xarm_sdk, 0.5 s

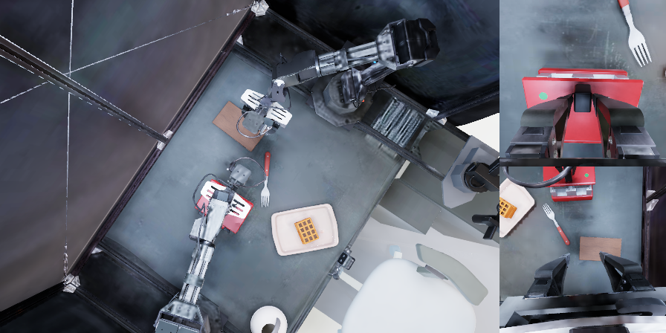R 172 -193 164, -2 49 -87, 100 2 -1, 62. L 128 40 101, 1 -12 -99, -100 -5 0, 22. Camera 81 -21 1182, 4 -6 -100, -83 -55 -1
right.set_servo_cartesian([172.4, -193.2, 164.0, -179.1, -29.1, 91.0])
right.set_gripper_position(837)
left.set_servo_cartesian([128.5, 40.2, 101.4, 179.9, -6.9, -86.8])
left.set_gripper_position(298)

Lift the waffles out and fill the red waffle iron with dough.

right.set_servo_cartesian([172.5, -193.4, 163.9, -179.1, -29.1, 91.0])
right.set_gripper_position(850)
left.set_servo_cartesian([130.0, 27.8, 95.8, 180.6, 4.5, -87.7])
left.set_gripper_position(0)
